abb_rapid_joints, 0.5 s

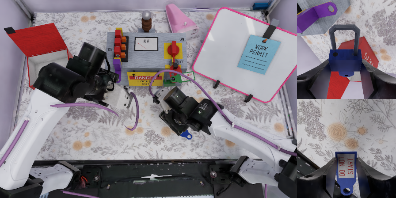R joints 48 85 55 -40 -5 2, 181 -80 84, 17 31 -94, 74 -67 -9, 33. L joints -29 84 90 -75 0 84, 294 184 250, 32 -18 -93, -86 36 -37, 42. Camera 22 27 893, 31 -1 -95, -3 -100 0
T_ROB_R: MoveAbsJ [47.7,84.7,55.1,-40.4,-5.1,2.0], vmax, fine, tool0;
T_ROB_R: g_MoveTo 33.0;
T_ROB_L: MoveAbsJ [-29.4,83.6,89.9,-74.5,0.2,84.0], vmax, fine, tool0;
T_ROB_L: g_MoveTo 41.5;

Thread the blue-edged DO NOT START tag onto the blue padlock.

T_ROB_R: MoveAbsJ [52.6,93.9,68.4,-50.8,3.0,25.4], vmax, fine, tool0;
T_ROB_R: g_MoveTo 22.5;
T_ROB_L: MoveAbsJ [-17.2,80.1,98.3,-74.9,0.1,84.1], vmax, fine, tool0;
T_ROB_L: g_MoveTo 30.1;
